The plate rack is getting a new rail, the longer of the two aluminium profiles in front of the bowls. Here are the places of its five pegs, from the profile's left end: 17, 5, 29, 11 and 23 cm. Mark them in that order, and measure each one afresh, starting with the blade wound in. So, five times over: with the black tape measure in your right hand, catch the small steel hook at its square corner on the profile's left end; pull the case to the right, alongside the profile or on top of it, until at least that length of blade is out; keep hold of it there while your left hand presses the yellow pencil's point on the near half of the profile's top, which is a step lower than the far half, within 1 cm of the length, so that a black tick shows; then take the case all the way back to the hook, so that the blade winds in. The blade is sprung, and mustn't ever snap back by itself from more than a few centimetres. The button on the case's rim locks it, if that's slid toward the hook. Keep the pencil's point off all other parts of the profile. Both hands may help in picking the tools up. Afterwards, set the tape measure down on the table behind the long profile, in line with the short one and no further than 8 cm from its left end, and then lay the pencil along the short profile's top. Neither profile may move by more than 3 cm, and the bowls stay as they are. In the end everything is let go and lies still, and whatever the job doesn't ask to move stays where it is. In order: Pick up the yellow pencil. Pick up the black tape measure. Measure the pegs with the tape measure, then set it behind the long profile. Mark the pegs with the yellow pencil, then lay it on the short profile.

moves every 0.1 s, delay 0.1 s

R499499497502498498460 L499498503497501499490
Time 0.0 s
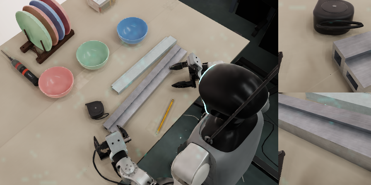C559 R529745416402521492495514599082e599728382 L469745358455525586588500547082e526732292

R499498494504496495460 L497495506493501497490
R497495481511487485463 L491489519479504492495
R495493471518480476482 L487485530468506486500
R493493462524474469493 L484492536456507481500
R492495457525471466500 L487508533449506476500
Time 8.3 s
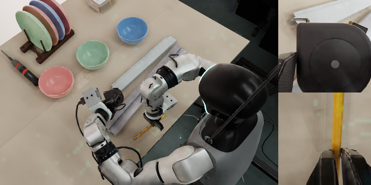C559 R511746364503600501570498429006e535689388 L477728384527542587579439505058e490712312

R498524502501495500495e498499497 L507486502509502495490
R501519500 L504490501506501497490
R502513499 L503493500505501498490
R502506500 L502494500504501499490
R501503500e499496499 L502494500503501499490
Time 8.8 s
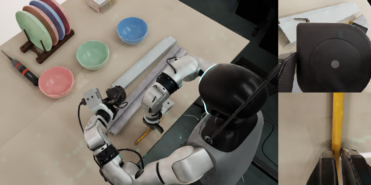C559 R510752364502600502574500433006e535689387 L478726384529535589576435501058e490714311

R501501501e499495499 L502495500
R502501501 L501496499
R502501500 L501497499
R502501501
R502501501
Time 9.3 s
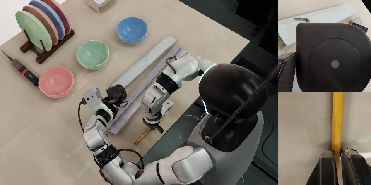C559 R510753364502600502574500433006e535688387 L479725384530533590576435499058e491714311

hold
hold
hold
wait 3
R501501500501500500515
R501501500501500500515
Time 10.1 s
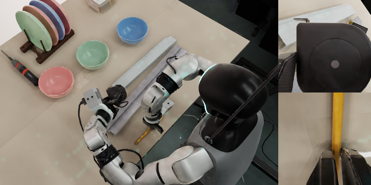C559 R510753365502600502574500432007e535688387 L479725384530533590576435499058e491714311

R502501499500500499511
R504501497
R504501497
R504501498
R503501498
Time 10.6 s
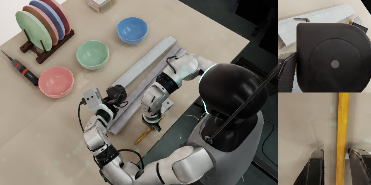C559 R509753365501600503573501432019e535687387 L479725384530533590576435499058e491714311

R503501498
R502500498
R502491498
R502481498
R499471500500502501500e502471499
R497466501500505502500e503467498
R500477501500519501500
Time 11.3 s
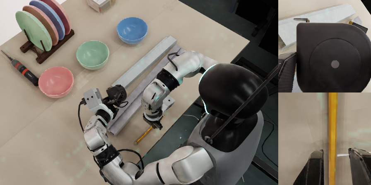C559 R511746365503600503572499431019e535683387 L479725384530533590576435499058e491714311

R502488502499532501500
R503491503499548500500
R503492503499557501500
R502493504500563501500
R504495505500565500500
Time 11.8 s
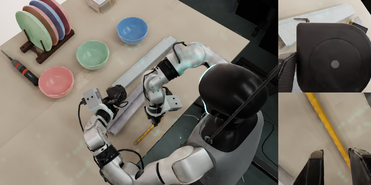C559 R511741367503600500514500401019e539675390 L479725384530533590576435499058e491714311

R504495506499565499500
R503494506498565499500
R503492507493563500500 L501499500
R501491509490563501500e525498522 L502498500502500499490
R500489509485560500540e529504525 L505496500505500497490
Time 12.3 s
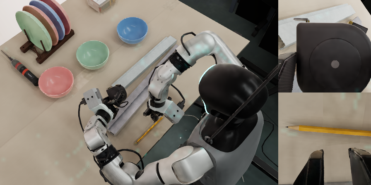C559 R513739371501599490427494432019e547670397 L479725384530532590576435498058e491715310

R499488507480558500540 L507494501508501494490
R498485507476555499538 L511490502513502491490
R497484506472553499519 L513487502516502490490
R496483506468550498507 L515486501517502489490
R495482506465548498500 L515484501518502489490
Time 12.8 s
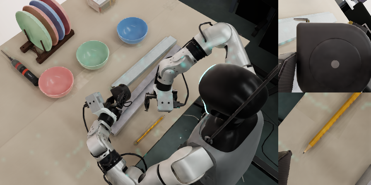C559 R514735377483590460402489516071e561674406 L484722384534513593566427486058e495720309

R494480506461544498500 L515484501518502489490
R493478507458542499500 L515484501518502488490
R490474510455538504500e536524506 L516484501518502488490
R488471510453535508500e534526503 L515485500518502488490
R486468512453532515500 L515486500517502489490
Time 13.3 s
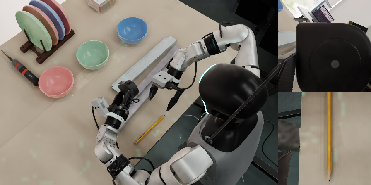C559 R515732380450555433434526570071e576683411 L491716385536482592552422464058e501726309

R484464515454531520500 L515487500517502489490
R485463516454531523500 L512489499514502492490
R486463520454531523500 L510492499511502494490
R486464519457529523500 L508495500506502496490
R486465518460528521500e514548486 L507498501503502497490
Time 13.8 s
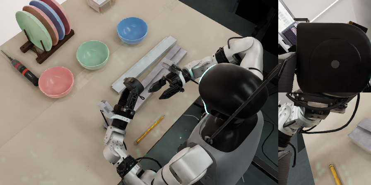C559 R511725384415499447458561566071e585695410 L494712385533462586543425450058e506730310

R485469514473520517500 L506500501
R483469510484514513500 L506500501
R485473506496506509500 L506501502
R492485501498502505500 L506501502
R497491501501500503500e501506497 L504501501
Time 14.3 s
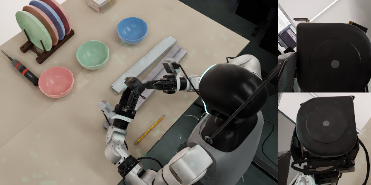C559 R504717387408471475462576552071e587710405 L495711385533459585542425448058e507731311

R498493499e502506497 L503500500
R500493500502500502500 L502500500
R500492499502499503500
R501493498502499502500
R501493498502499502500
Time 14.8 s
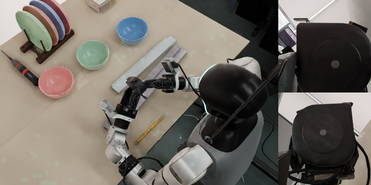C559 R503716388408470476462577552071e587711405 L496711385534459585541425448058e507731311

R501495498
R500497499
hold
hold
hold
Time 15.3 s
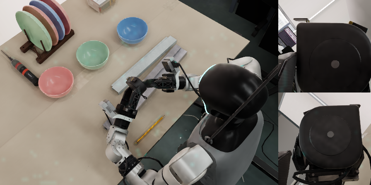C559 R503715387408469475461575552071e587711405 L496711385534459585541425448058e507731311

hold
R499498499
R499497499
R494495498
R490493497500501501500e496511495
R487493497e493515493
R487494499
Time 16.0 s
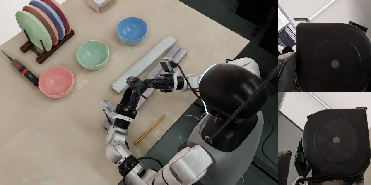C559 R501713386408469476460576552071e586712404 L496711385534459585541425448058e507731311

R490496500
R493498500
R497499500
Re500506496
R499500500500501501460e501506496
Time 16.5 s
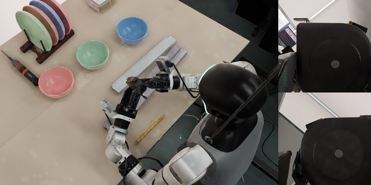C559 R498712386408469476461575553071e584715403 L496711385534459585541425448058e507731311

R499500500500501500460
R500500500500500500460
R500500500500500500460
R500500500500500500460
hold
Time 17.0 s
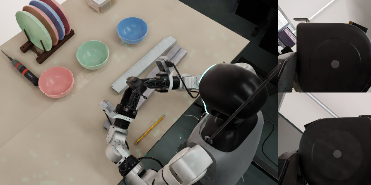C559 R498712386408469476461575553058e584716402 L496711385534459584541426447058e507731311

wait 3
L500500500500500500517
L500500500500500500517
L500500500500500500514
hold
hold
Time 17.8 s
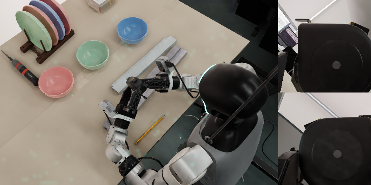C559 R497712386408469476461575553058e584716402 L496712385534459585541425448073e507731311

hold
hold
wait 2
L498503495
L496505490
R501501500502499500490e503506495 L492509484
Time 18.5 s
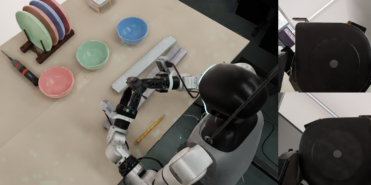C559 R498712386408469476461575553058e585716403 L496712384534459584541426447073e507731310

R503502500505498499490e505504496 L491510481
R507507501515493495490 L496511486498501506500
R510510502522489493490 L501511491497503511500
R514517502530485490490 L508517493493506522460
R517521501533483489490 L513523493490509529460
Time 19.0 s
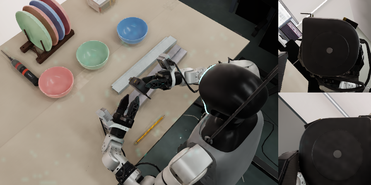C559 R501714387410481460458563565058e587711404 L495717378542466584547429448060e505728305

R519528502536482487490e503475510 L516527492488512536471
R519530503536481486490e500479507 L518528491488513539490
R519531506538482487490 L518530490488514541500
R520530510539483488490 L518530489488514541500
R521534509538483487490 L517530490488514541500
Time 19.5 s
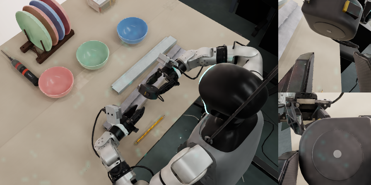C559 R510725388427525437443529577058e587701409 L502729373564514576572453448031e498721301

R521537509538483486490 L516529490488513542500
R520536509537483487490 L515529490488513542500
R520536510536484488490 L514529489488513541500
R517530509529488490490 L512526490489511536500
R513525509523492492490 L509523491490509531500
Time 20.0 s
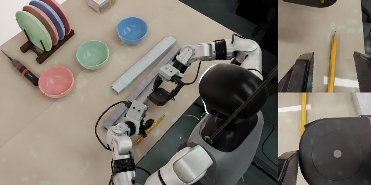C559 R518738391452568445425500566058e585696410 L509741368555563554576488437031e494715299

R507514507513496496490 L504516494494505521500
R503507507507499498490 L501511496496502512500
R500502506503501499490 L498505499498499506500
R499501505 L496501501500499504500
R499500504 L496500501
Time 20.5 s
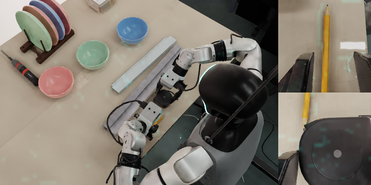C559 R520742392457576451422496562058e584695410 L511745366545576546574497433031e492713300

R499500504 L495500501
R499499503 L496500501
R499500503 L496500501
R499500503 L497500501
R500500502 L497500500
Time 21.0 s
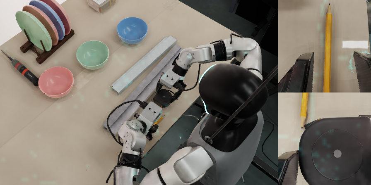C559 R520742392457576452422496562058e584695410 L510745366544576547574499433031e492713300

hold
hold
hold
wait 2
L500502500
L501504500
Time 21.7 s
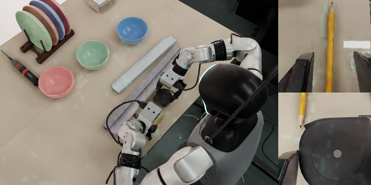C559 R520742393457577452422496563058e584695410 L510745366544576548574499433031e492713300

L501513501
L502522502500501499500
L503527501500502499489
L503528501500502500489
L503520498498502500494
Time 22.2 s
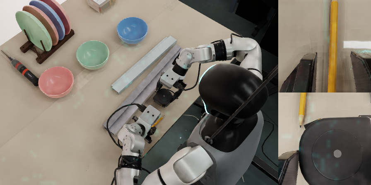C559 R520742393457577452422496563058e584695410 L509752367544576548574499433023e494715300

L503512496497501499500
L503509494496500499500
L503508494496499499500
L503508494496499499500
L503508494496499499500
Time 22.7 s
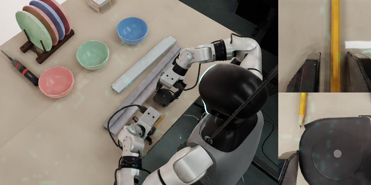C559 R520742393457577452422496563058e584695410 L510754367544576548573501432020e494716300

L503508494496500499480
L503508494496500499480
L505508492495500498493
L505508492495500497495
L505508492495500497495
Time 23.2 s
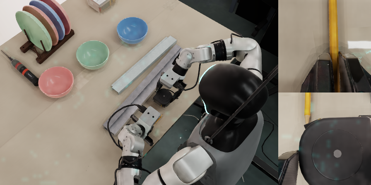C559 R520742393457577452422496563058e584695410 L509754368543576549574502432006e494715299

L504507493496500498495
L504503493496500498495
L504499493496500498495
R499500499 L499485491495500499495
L494471490496500500495
R490501489 L473460486497500505495
R482501479501501499490 L458457481498500509495
R469502463 L442464474497500512495
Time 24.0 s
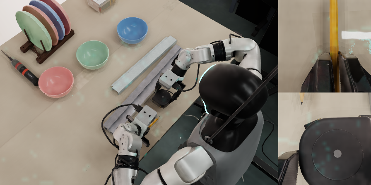C559 R518742391457576452422495563058e581696410 L503747361540582542574498433006e491709298

R461505455503502497490 L437470473498501513495
R457507449503503496490 L431478472498501515495
R456507451505504495490 L429485470498501516495
R458508456505505495490 L430493470497501516495
R458508460505505496490e445510461 L433497471497501516495
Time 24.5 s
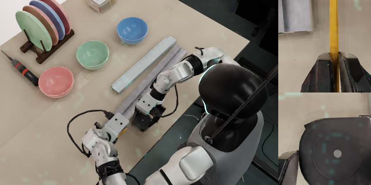C559 R499742366458578453422495562058e557702405 L475738347523591535574507433006e491696291

R469510476504505497490e464508469 L450499479498501512495
R476509490504505499490 L468502486499501508495
R485506503503504501490 L484500494500501504495
R492505502 L492497499
R496502501 L497496502e499493500
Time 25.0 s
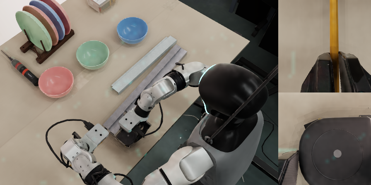C559 R489746356459581457425497566058e543705394 L459739338511595530572513432006e490696293

R498501500 L498496503e500493500
L499495503
L499497503
L499496503
L498496502
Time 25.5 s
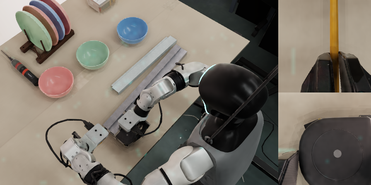C559 R488746357459581458425496566058e543705394 L458739339511595530571514431006e490695293

L499497501
L499498501
hold
hold
hold
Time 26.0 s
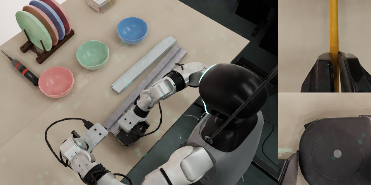C559 R488746356459581458425495565058e543705394 L458738339510594532571515431006e490694293

hold
hold
R498501501
R497501502
R497502505
R497502508
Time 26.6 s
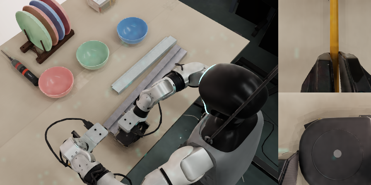C559 R488747356459581458424495565058e543705394 L458738339510594531571515432006e489694293

R500501509
R502501510
R504499509 L501500500e500494499
R506499507 L501500501e500493499
R513499513499499500490 L511499512
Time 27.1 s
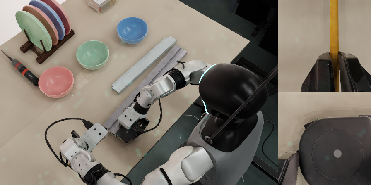C559 R488746360458581458424494565058e547704397 L457737339509594531572516432006e489694294

R520500521498500500490 L520499523
R533499535497500501490 L534496543
R542498545497499502490 L545496557499501500495
R547497555498499502490 L553502565
R547495552497497503490 L553507565497499501495
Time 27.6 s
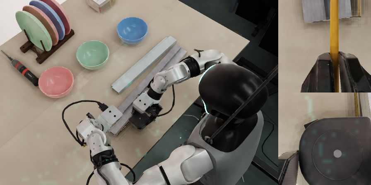C559 R503747378458579455424496565058e563702406 L473735360513594533570515430006e487696303

R541496548498497503490 L546514557497497501495
R536496543498497503490 L538516550497497503495
R522497530499499502490 L520513530497497503495
R513498521 L509508518498497503495
R505499510 L498503506499497503495
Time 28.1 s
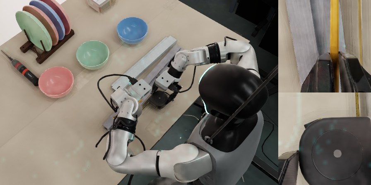C559 R516746393457576451422496563058e580698410 L490740380514594530570512430006e486702322

R503500508 L499500504501500503495
R502501507 L497498502501500503495
R502501507 L498498502501501503495
R502501507 L498498502501501503495
R502501507 L498498502501501503495
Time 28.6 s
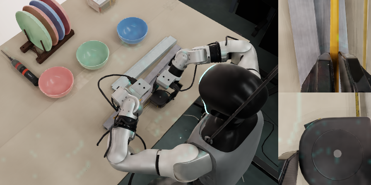C559 R517745394457576451422495562058e581698410 L490741381513595530572512431006e486702324

R502501505 L499498502
R501500503
R501500502
hold
hold
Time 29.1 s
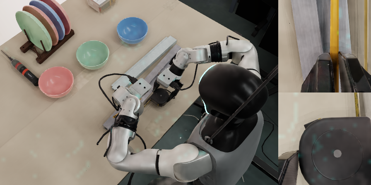C559 R518745395456576452423495564058e582698410 L490741381511595530571514431006e486702324

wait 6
L499505500
L498509501500499500495
L499511500
L499510500
L500507499
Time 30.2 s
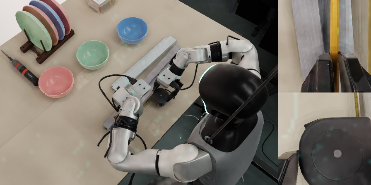C559 R518745396456576452423496564058e582697410 L489743382510595531571515431006e487703324

L500504500
L501503499
L501503499
L501502499
L501502499
L501502499
L501502499
L501502499
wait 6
L500496499
L499491498499499501495
R496500496 L495485493498499501495
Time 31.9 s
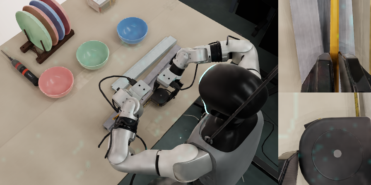C559 R518745396456576452423496564058e581698410 L489744381510595530571514431006e487703323

R493500492 L490481490499499503495
R480500475 L477481474
R469499460502500499490 L468481461
R461499449503500498490 L459483450502502501495
R459501447504502496490 L460484449503504500495
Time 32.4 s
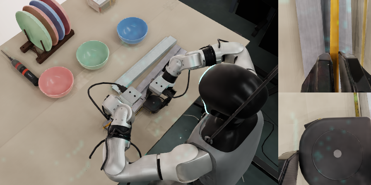C559 R509745385456576453423495563058e573700409 L480739368507596526573512433006e485698313

R459504449504503495490 L459488449504504500495
R459504449503502495490 L456489451505502501495
R465505464504503496490 L463492460505502501495
R469505470504503497490 L467494467505502501495
R480503480503502499490 L476495478504501501495
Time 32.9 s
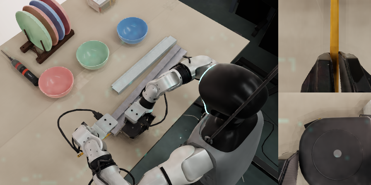C559 R490746361459581457424496565058e548704399 L462739343510596526572512431006e489693295

R489502485 L482495485503500502495
R496500492 L490494493503499502495
R499498492 L494494496
R499497494 L496494500
R499497493 L496493500e500492500
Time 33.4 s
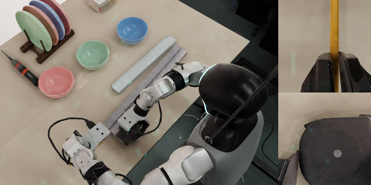C559 R488747358459582460425496566058e543705394 L459739339510596528571513431006e489692293

R499497494 L496494500e500492500
R499497493 L497495500
R499497493 L498499500
R499498495 L498498500
R499498497 L499498500
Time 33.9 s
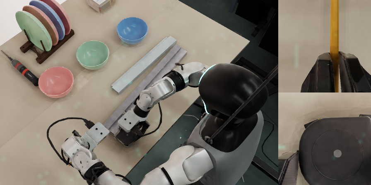C559 R488747357459582459425496566058e543705394 L458738339509595529572514432006e489691293

R499498498 L499498501
hold
hold
hold
hold
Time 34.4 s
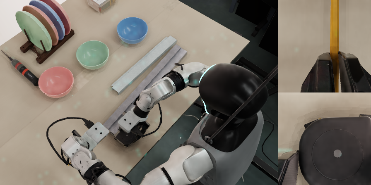C559 R488746356459581458424495565058e543705394 L458738339508595529572515432006e489691293

hold
R499501501
R497501502
R496502505501500499490
R497504509
R500504510
R502503509
